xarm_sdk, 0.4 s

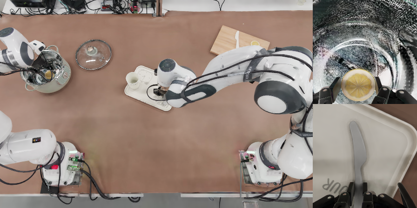R 341 -28 20, 1 0 -100, 2 -100 0, 17. L 482 682 49, -1 1 -100, 26 -97 -2, 59. Camera -87 11 1048, 35 1 -94, 0 -100 -1
right.set_servo_cartesian([341.1, -27.7, 19.5, 179.7, -0.3, 1.1])
right.set_gripper_position(174)
left.set_servo_cartesian([482.5, 682.4, 49.3, -179.1, 0.5, 15.2])
left.set_gripper_position(594)

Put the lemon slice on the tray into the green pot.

right.set_servo_cartesian([339.1, -26.8, 20.5, 179.9, 0.1, 0.5])
right.set_gripper_position(0)
left.set_servo_cartesian([485.3, 683.8, 44.0, -180.0, -0.5, 14.7])
left.set_gripper_position(187)
